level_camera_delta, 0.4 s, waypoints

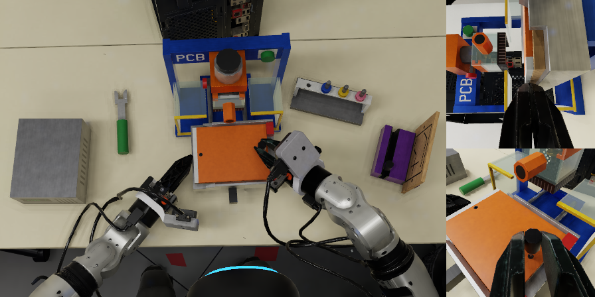R 67 824 244, -68 39 62, 67 -2 75, 14. L -61 863 230, 62 0 79, 0 100 0, 0. Camera 938, 0 96 28, 100 0 0

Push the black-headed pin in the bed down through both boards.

R500506501500500500486 L500500500
